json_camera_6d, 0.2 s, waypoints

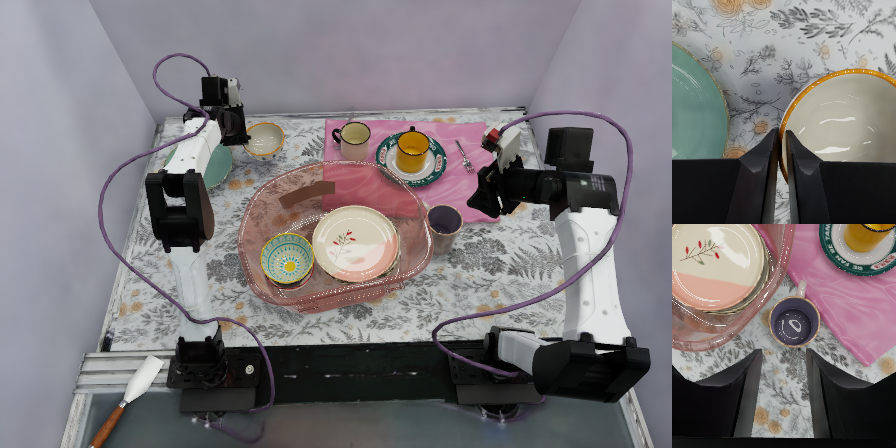R 277 -58 842, -57 -17 80, 70 -62 36, 33. L -247 -228 1150, 10 -18 98, 98 -13 -13, 5. Camera 982, -2 -51 -86
{"right": {"position": [0.277, -0.058, 0.842], "rotation": [-0.433, -0.767, -0.474, 0.697, -0.618, 0.363], "gripper": 0.033}, "left": {"position": [-0.247, -0.228, 1.150], "rotation": [-0.148, -0.975, -0.166, 0.983, -0.128, -0.128], "gripper": 0.005}}

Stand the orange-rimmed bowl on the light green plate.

{"right": {"position": [0.277, -0.058, 0.842], "rotation": [-0.433, -0.767, -0.473, 0.698, -0.618, 0.363], "gripper": 0.034}, "left": {"position": [-0.341, -0.231, 1.121], "rotation": [-0.157, -0.975, -0.160, 0.985, -0.142, -0.102], "gripper": 0.000}}
